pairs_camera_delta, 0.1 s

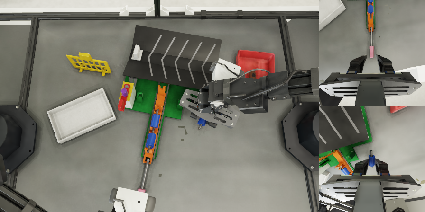R 128 36 756, 2 29 96, 90 41 -15, 20. L -59 254 653, 9 -16 98, 98 20 -6, 39. Camera 780, 0 -30 -95

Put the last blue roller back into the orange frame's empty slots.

R: position x=-38 y=-30 z=-47 rotation rx=+4.3 ry=-1.3 rz=-5.2 grip=-20 | L: position x=+0 y=+0 z=+0 grip=+1
